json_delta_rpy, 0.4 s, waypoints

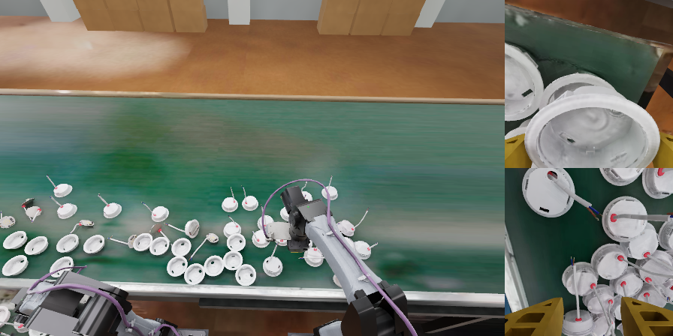R 278 -146 174, 19 -2 -98, 98 1 19, 35. L 47 491 45, -2 -3 -100, 25 -97 2, 72. Camera -72 -12 902, 68 2 -74, 3 -100 1

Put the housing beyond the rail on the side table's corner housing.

{"right": {"position": {"x": -4.1, "y": -1.2, "z": 9.7}, "rotation": {"roll": 3.6, "pitch": -0.8, "yaw": -2.2}, "grip": 0.39}, "left": {"position": {"x": -1.3, "y": 4.6, "z": 4.0}, "rotation": {"roll": 1.4, "pitch": -0.4, "yaw": -0.1}, "grip": 0.64}}
